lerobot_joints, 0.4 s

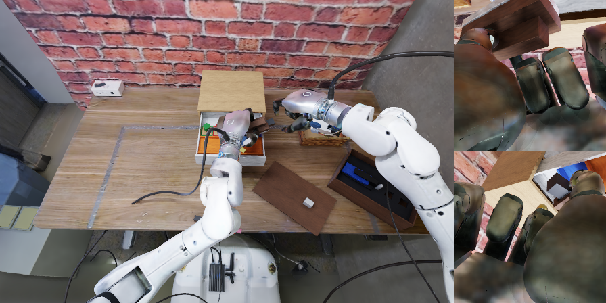R joints -35 -57 -14 -119 -25 2 40, 583 -162 302, 13 43 -89, -90 -32 -28, 43, tips 40 -135 242, 41 -190 243, 32 -140 150, 53 -143 143, 67 -149 120. L joints 37 10 54 -117 72 61 -24, 588 -81 276, 51 -53 -68, 86 39 33, 16, tips -4 152 235, -5 181 234, 4 149 142, 22 154 133, 41 162 118. Camera 148 3 833, 52 0 -85, 1 -100 0
{"right_j1.pos": -34.8, "right_j2.pos": -57.1, "right_j3.pos": -14.4, "right_j4.pos": -119.1, "right_j5.pos": -24.9, "right_j6.pos": 2.1, "right_j7.pos": 39.8, "right_grip.pos": 45, "right_thumb_x.pos": 39.7, "right_thumb_y.pos": -135.0, "right_thumb_z.pos": 241.9, "right_index_x.pos": 40.8, "right_index_y.pos": -189.5, "right_index_z.pos": 242.9, "right_middle_x.pos": 31.6, "right_middle_y.pos": -140.0, "right_middle_z.pos": 149.7, "right_ring_x.pos": 53.2, "right_ring_y.pos": -143.5, "right_ring_z.pos": 142.6, "right_little_x.pos": 67.0, "right_little_y.pos": -149.1, "right_little_z.pos": 119.7, "left_j1.pos": 37.2, "left_j2.pos": 9.6, "left_j3.pos": 53.9, "left_j4.pos": -116.8, "left_j5.pos": 72.3, "left_j6.pos": 60.6, "left_j7.pos": -23.9, "left_grip.pos": 17, "left_thumb_x.pos": -4.4, "left_thumb_y.pos": 152.4, "left_thumb_z.pos": 234.8, "left_index_x.pos": -4.9, "left_index_y.pos": 181.0, "left_index_z.pos": 234.3, "left_middle_x.pos": 4.1, "left_middle_y.pos": 149.4, "left_middle_z.pos": 142.2, "left_ring_x.pos": 22.1, "left_ring_y.pos": 153.6, "left_ring_z.pos": 132.6, "left_little_x.pos": 41.0, "left_little_y.pos": 161.6, "left_little_z.pos": 117.7}

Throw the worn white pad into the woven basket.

{"right_j1.pos": -31.2, "right_j2.pos": -54.2, "right_j3.pos": -18.7, "right_j4.pos": -116.0, "right_j5.pos": -27.1, "right_j6.pos": 2.2, "right_j7.pos": 40.1, "right_grip.pos": 44, "right_thumb_x.pos": 39.6, "right_thumb_y.pos": -134.8, "right_thumb_z.pos": 242.0, "right_index_x.pos": 40.7, "right_index_y.pos": -189.8, "right_index_z.pos": 242.9, "right_middle_x.pos": 31.6, "right_middle_y.pos": -140.0, "right_middle_z.pos": 149.7, "right_ring_x.pos": 53.2, "right_ring_y.pos": -143.5, "right_ring_z.pos": 142.6, "right_little_x.pos": 67.0, "right_little_y.pos": -149.1, "right_little_z.pos": 119.7, "left_j1.pos": 37.2, "left_j2.pos": 9.5, "left_j3.pos": 53.8, "left_j4.pos": -116.9, "left_j5.pos": 72.4, "left_j6.pos": 60.5, "left_j7.pos": -23.9, "left_grip.pos": 0, "left_thumb_x.pos": -4.7, "left_thumb_y.pos": 151.8, "left_thumb_z.pos": 235.1, "left_index_x.pos": -4.8, "left_index_y.pos": 180.4, "left_index_z.pos": 234.1, "left_middle_x.pos": 4.0, "left_middle_y.pos": 149.4, "left_middle_z.pos": 142.2, "left_ring_x.pos": 22.1, "left_ring_y.pos": 153.6, "left_ring_z.pos": 132.6, "left_little_x.pos": 41.0, "left_little_y.pos": 161.7, "left_little_z.pos": 117.7}
